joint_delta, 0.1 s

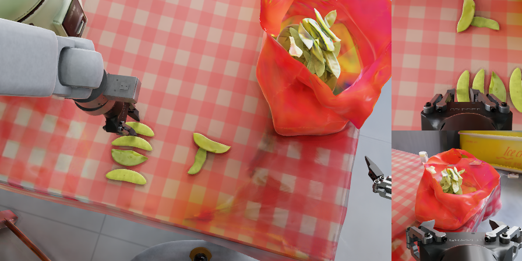R joints -121 73 71 136 21 -33 -38, 300 -338 177, 79 22 -58, 26 -96 -1, 102. L joints 141 64 -52 -99 -63 9 21, 390 142 13, -4 -24 -97, -98 18 0, 30. Camera 96 14 1021, 27 0 -96, 0 -100 0

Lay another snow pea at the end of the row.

L499501499499499501501499
